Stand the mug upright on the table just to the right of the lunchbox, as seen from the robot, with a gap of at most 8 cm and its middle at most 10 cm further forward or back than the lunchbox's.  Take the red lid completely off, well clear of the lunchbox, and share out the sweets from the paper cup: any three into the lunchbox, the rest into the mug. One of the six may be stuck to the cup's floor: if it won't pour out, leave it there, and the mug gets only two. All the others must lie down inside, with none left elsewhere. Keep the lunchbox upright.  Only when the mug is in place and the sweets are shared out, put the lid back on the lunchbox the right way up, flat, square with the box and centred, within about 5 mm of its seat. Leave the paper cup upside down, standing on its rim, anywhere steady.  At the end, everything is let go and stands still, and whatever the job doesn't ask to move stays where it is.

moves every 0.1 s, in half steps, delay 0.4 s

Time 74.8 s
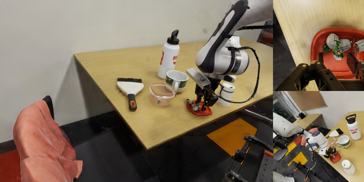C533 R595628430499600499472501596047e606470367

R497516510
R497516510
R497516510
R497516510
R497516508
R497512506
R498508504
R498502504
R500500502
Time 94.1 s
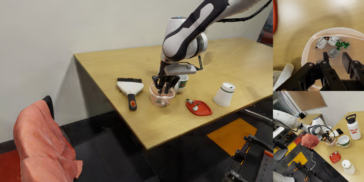C533 R548621438503600500405503467030e597478368

R494504503
R494500503
R494500501
R494500501
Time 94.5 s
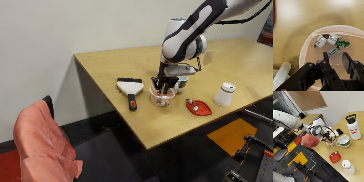C533 R547623439502600500406502465030e597479369

R496500500
R496500500
R496500500
R496502498
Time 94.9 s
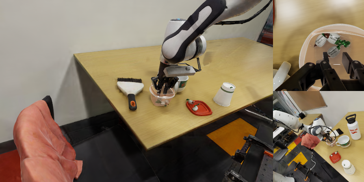C533 R547623440501600500406501465030e597479369

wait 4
R498460500
R498418500
R522392498500502502510
R549376489498504500510
R594406478496506498508
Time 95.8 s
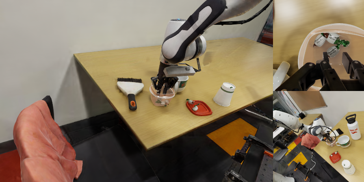C533 R546623440501600500406501465030e598479369

R628440471494508497500
R647474467494508497500
R653490466494510497500
R646508471498508498500
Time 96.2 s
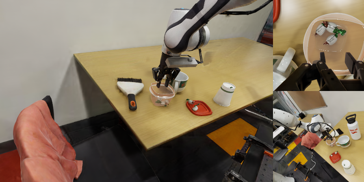C533 R547611443499600503406500466041e601474367

R636520474500506500500
R622544473
R610562475
R574546478
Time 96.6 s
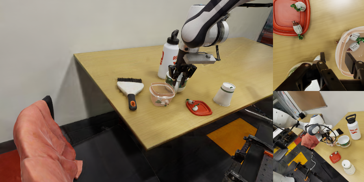C533 R567608443500600500405500470041e609466365

R541528486
R513508491
R501496492
R501494492
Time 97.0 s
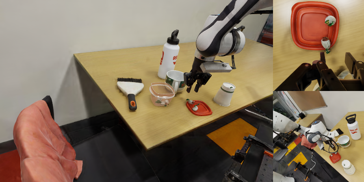C533 R585615441500600500404500471041e615466367

R501494492
R501494492
R501494492
R501494492
